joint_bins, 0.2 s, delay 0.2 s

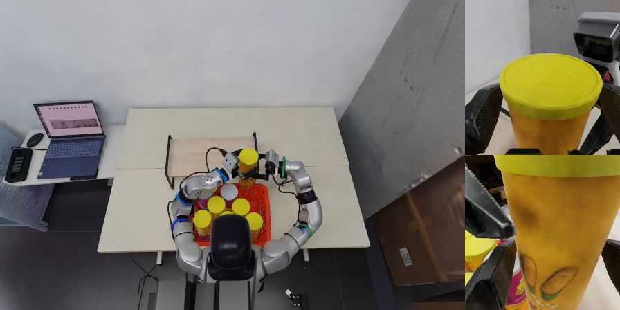R joints -69 -64 24 11 67 35 64, 331 -71 305, 17 97 -15, 98 -18 -1, 67. L joints -82 29 -15 -10 -86 60 20, 332 -71 352, 56 -83 -5, -83 -56 0, 79. Camera -129 11 1174, 50 -2 -86, -3 -100 1

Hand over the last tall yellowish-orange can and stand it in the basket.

132 124 126 124 131 127 128 167 141 146 146 110 102 136 137 255
